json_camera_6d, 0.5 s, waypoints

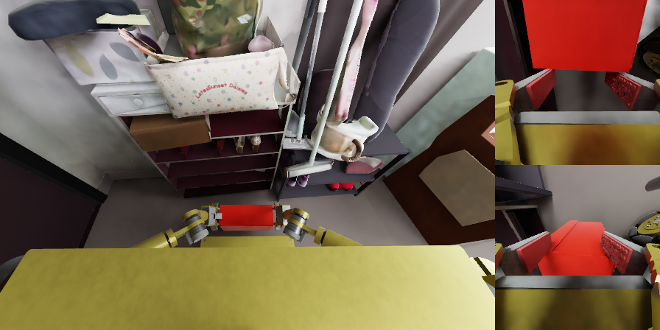R 155 296 973, -14 31 94, -1 95 -31, 72. L -169 297 972, 15 30 94, 3 95 -30, 73. Base. Camera 596, 0 -56 -83
{"right": {"position": [0.155, 0.296, 0.973], "rotation": [0.990, 0.052, 0.131, -0.008, 0.950, -0.313], "gripper": 0.072}, "left": {"position": [-0.169, 0.297, 0.972], "rotation": [0.989, -0.075, -0.128, 0.032, 0.952, -0.304], "gripper": 0.073}, "base": [0.000, 0.000, 0.000]}

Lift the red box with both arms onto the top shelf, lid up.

{"right": {"position": [0.156, 0.280, 0.948], "rotation": [0.990, 0.045, 0.132, -0.006, 0.961, -0.277], "gripper": 0.072}, "left": {"position": [-0.168, 0.281, 0.947], "rotation": [0.989, -0.069, -0.128, 0.031, 0.961, -0.276], "gripper": 0.072}, "base": [0.000, 0.000, 0.001]}
